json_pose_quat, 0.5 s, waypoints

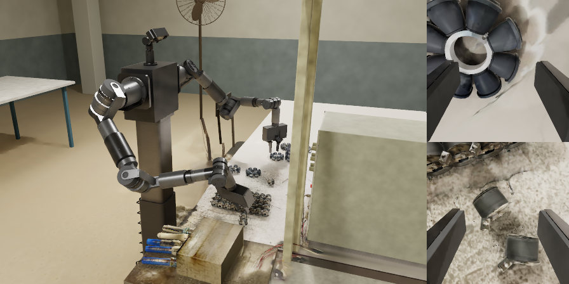R 574 -299 49, 18 47 -86, 93 -36 0, 43. L 557 466 37, 0 0 -100, -66 -75 0, 46. Camera 940 -1680 874, -32 88 -34, 94 34 0
{"right": {"position": [0.574, -0.299, 0.049], "rotation": [0.146, -0.796, -0.547, -0.216], "gripper": 0.043}, "left": {"position": [0.557, 0.466, 0.037], "rotation": [0.002, -0.935, 0.356, -0.001], "gripper": 0.046}}

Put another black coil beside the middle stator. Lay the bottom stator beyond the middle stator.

{"right": {"position": [0.585, -0.323, 0.039], "rotation": [0.146, -0.798, -0.544, -0.215]}, "left": {"position": [0.556, 0.464, 0.027], "rotation": [0.004, -0.934, 0.357, 0.002]}}
